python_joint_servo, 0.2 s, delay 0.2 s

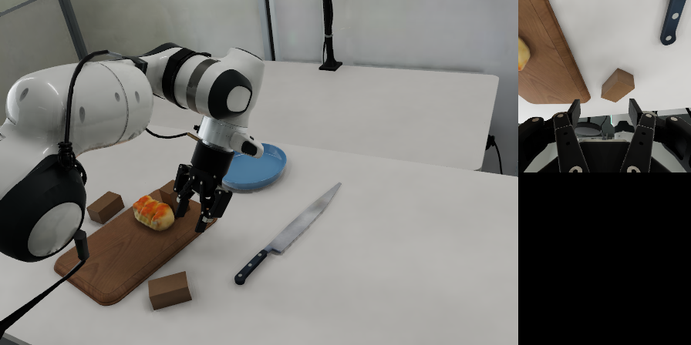R joints -40 30 39 -87 -7 78 17, 516 -45 127, -53 21 -82, -28 -96 -6, 64. Camera -18 -619 738, 67 49 -56, 51 -85 -12
arm.servo_j([-0.695, 0.516, 0.687, -1.521, -0.119, 1.365, 0.292])
arm.gripper.move(0.064)

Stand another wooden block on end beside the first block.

arm.servo_j([-0.805, 0.579, 0.559, -1.556, 0.137, 1.252, 0.523])
arm.gripper.move(0.065)
